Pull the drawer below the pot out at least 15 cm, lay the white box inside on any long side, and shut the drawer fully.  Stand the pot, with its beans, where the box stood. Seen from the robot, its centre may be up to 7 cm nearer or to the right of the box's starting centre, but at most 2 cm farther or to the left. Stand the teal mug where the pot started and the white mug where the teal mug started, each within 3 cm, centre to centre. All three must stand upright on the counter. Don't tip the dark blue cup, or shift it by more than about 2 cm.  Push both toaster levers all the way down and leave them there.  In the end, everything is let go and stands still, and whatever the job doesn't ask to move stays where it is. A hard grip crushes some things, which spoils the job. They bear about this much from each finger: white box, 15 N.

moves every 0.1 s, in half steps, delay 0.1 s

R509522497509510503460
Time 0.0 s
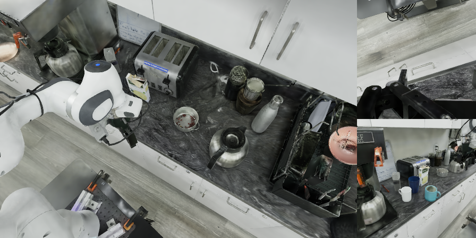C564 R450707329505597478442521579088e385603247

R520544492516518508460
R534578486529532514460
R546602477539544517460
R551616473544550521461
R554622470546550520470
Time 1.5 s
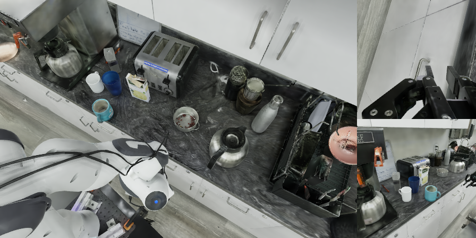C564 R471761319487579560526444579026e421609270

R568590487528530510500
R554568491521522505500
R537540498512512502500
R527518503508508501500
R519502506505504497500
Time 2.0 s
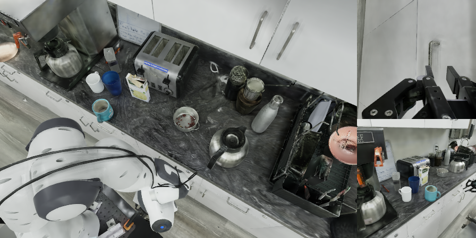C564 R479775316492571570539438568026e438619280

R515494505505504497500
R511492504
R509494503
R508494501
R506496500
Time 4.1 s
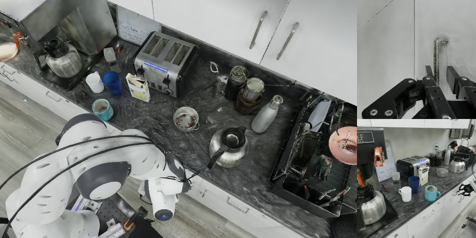C564 R481790329495569573540435565022e448632291

R497518508496498501491
R499512504
R497510503
R495510503
R496510501
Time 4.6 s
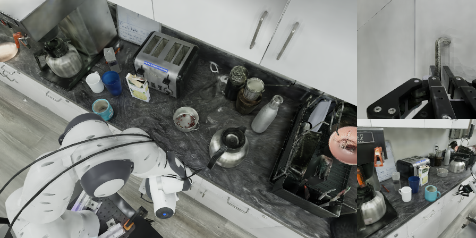C564 R481791330494569573539435565013e448634292

R498508499
R501506496
R504504495
R489502469495500503500
R472500444492500506500
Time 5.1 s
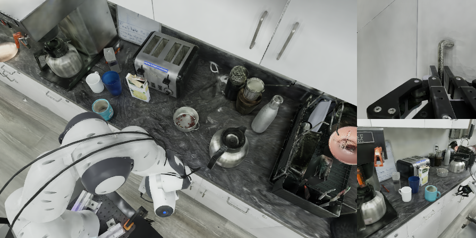C564 R480792330494570571539436566013e448634293

R469498447494500506500
R453498425489500509500
R441498404486498510500
R444498408486498510500
R438498397486498510500
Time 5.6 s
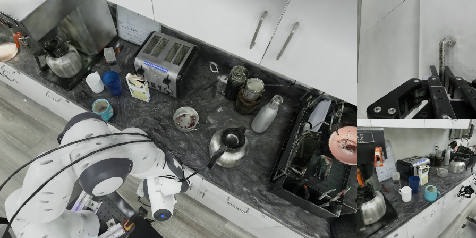C564 R477792323492572569540439568014e447633292

R434498394484498509500
R447486400487498508500
R459472408489498507500
R478434415484498509500
R493396422478500514500
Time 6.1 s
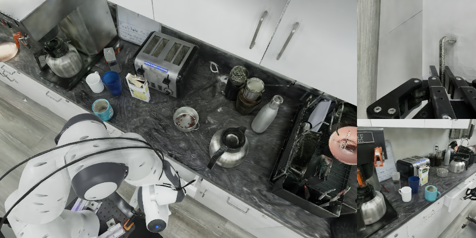C564 R470792309489576563542446573014e444628288

R506356437468502519532
R510326457465502524532
R501356485475502517529
R501364504478504516520
R501378504475504517511
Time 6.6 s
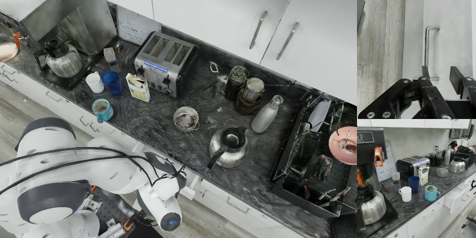C564 R476770301480586547547466582044e431614277

R515412520473502518500
R533440541476502515500
R533468545483502513500
R528508541485500514500
R523540531487500515500
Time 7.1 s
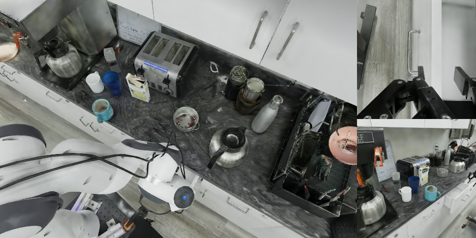C564 R483758308475590537550479584046e424610273

R512574515487498513500
R503596505492498510500
R493596496495500509500
R490586486497498508500
R485558468496498507500
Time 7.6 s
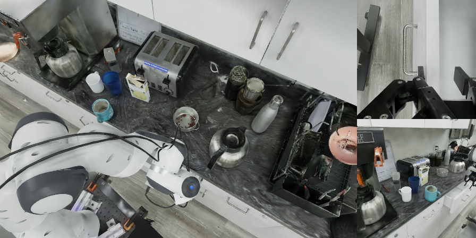C564 R484771310471591531551487585046e431616283

R479530455496498507500
R468510439496498505500e510492470
R458498423496498505500e500480456
R458494431498496506500
R447494413496496507500
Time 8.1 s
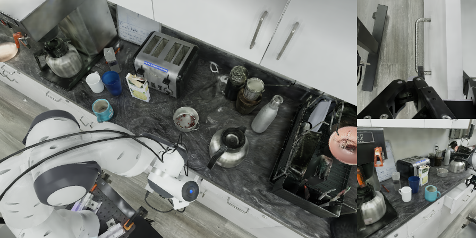C564 R481776303469591528552491585046e434619286

R439494399494496506500
R442494409494496506500
R436492401494496506500
R432492395494496506500
R440492408494496504500
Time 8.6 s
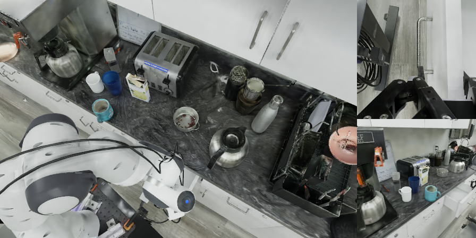C564 R475776292466591524552496585046e434617282

R441490413494498504500
R443488418496496505500
R455460440498496506500
R467432461
R479400482
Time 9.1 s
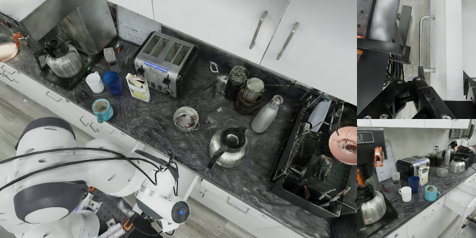C564 R469775280464591519550502586046e430614276

R480378504
R474398515508502503500
R468430515508504503500
R463460511507502504500
R463480502502500507500
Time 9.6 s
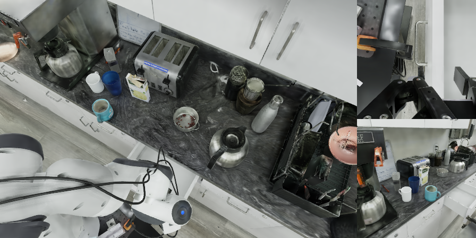C564 R471761281466592521551499586046e421607264

R467490497500500506500
R472492497500500506500
R477490499
R487490500
R496492501
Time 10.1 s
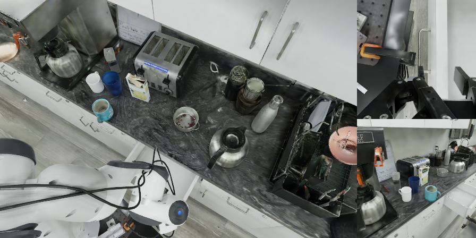C564 R467760280464591521551501586046e419606261

R500494500
hold
hold
hold
R501504498
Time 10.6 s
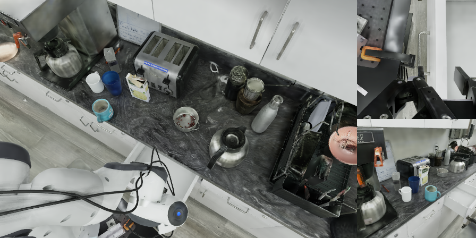C564 R467759280464591521551500586046e417605259

R501504498
R501504498
R503504499
R503504499
R503504499
R503504499
R503502499
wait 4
R497482528496498492500
R489464558492498485500
R479440594487496475500
R465420623487496468500
R453408640489496463500
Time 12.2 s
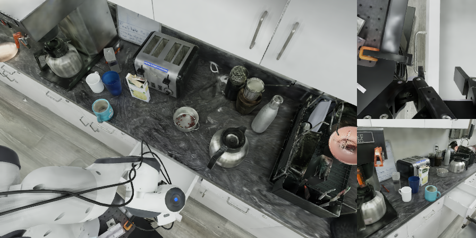C564 R467755289470594512549505587046e412604256

R448402643490498461500
R448404637490498461500
R450408631490498461500
R451412627489498463500
R452414625487498464500
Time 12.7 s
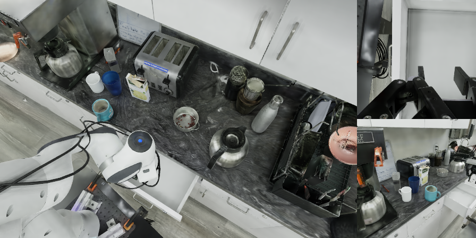C564 R459738316493600503547501588046e396603247

R456416626486496466500
R459416628484496467500
R460422632483496469500
R463428635482496471500
R462440644482498473500
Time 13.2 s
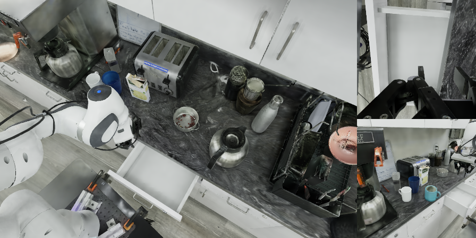C564 R451722339516599494545498589046e391603251

R463450648482498473500
R463460654483496475500
R462468658483496475500
R462474662484496478500
R461480666484498478500
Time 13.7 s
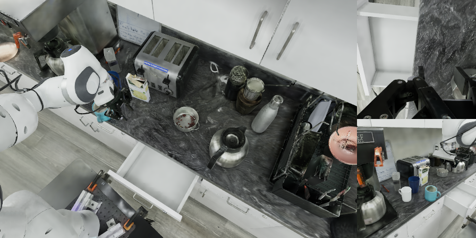C564 R444712365534593486542498591046e396604267

R460484670486498478500
R459488672486498478500
R457490673486498478500
R457492673486498478500
R457494667485498480500
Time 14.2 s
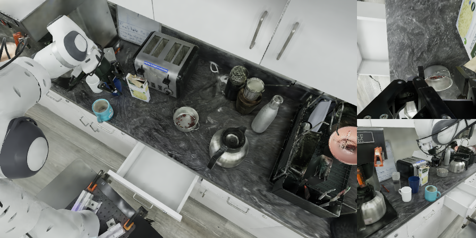C564 R437706393548586481539498592046e404612290

R457494661485498480500
R464500632488498485500
R473502605491500489500
R482506568494500494500
R490502541495498496500
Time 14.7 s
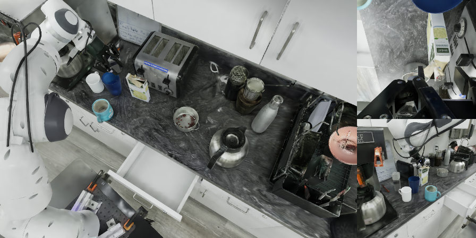C564 R432705414556580477539499592046e404626311

R492500523495498496500
R492498512495496496500
R489498507495494496500
R487498506495494496500
R490500505494494498500
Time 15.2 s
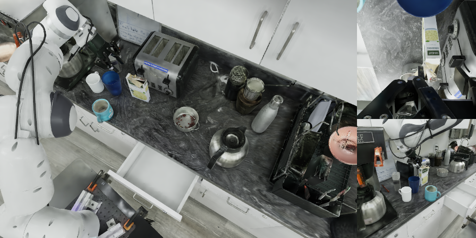C564 R432705416556579477540499592046e404630315

R494500504496496499500
hold
R504502501
R504500499
hold
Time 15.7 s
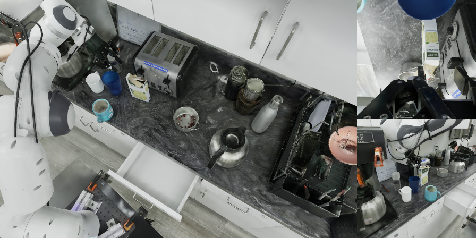C564 R431705417557578476538500592046e402631316

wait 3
R516520491
R532540485
R549558480
R558572479
R554570478
